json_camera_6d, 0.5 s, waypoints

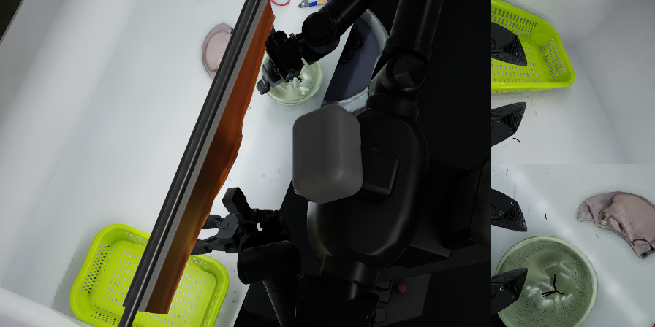R 79 -212 1647, -6 15 99, 86 -49 13, 51. L -148 177 1516, -87 8 49, 32 -67 67, 51. Camera 1669, 0 -23 -97
{"right": {"position": [0.079, -0.212, 1.647], "rotation": [-0.502, -0.858, 0.106, 0.863, -0.490, 0.125], "gripper": 0.051}, "left": {"position": [-0.148, 0.177, 1.516], "rotation": [-0.381, -0.742, -0.551, 0.322, -0.665, 0.673], "gripper": 0.051}}

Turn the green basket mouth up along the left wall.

{"right": {"position": [0.087, -0.210, 1.646], "rotation": [-0.497, -0.864, 0.077, 0.862, -0.482, 0.157], "gripper": 0.051}, "left": {"position": [-0.146, 0.177, 1.516], "rotation": [-0.384, -0.742, -0.550, 0.326, -0.666, 0.671], "gripper": 0.051}}
